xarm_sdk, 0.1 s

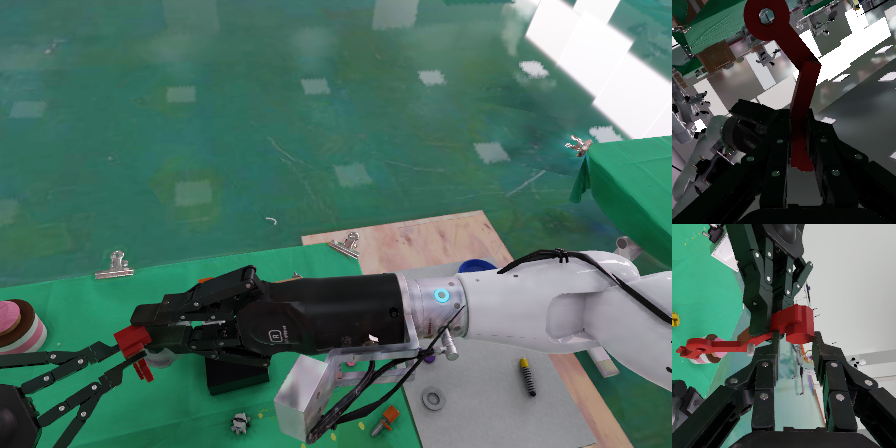R 429 58 393, 14 98 -10, 26 6 96, 27. L 419 84 368, 50 -86 -10, 79 41 45, 12. Camera 220 -48 763, 63 -19 -75, -20 -98 7
right.set_servo_cartesian([429.0, 57.8, 392.7, 95.9, -14.5, 170.3])
right.set_gripper_position(238)
left.set_servo_cartesian([418.7, 84.3, 367.7, 102.2, 62.4, 40.9])
left.set_gripper_position(105)

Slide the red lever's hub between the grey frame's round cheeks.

right.set_servo_cartesian([428.6, 59.2, 394.9, 95.8, -14.4, 170.3])
right.set_gripper_position(75)
left.set_servo_cartesian([418.6, 83.6, 368.1, 102.1, 62.4, 40.8])
left.set_gripper_position(0)
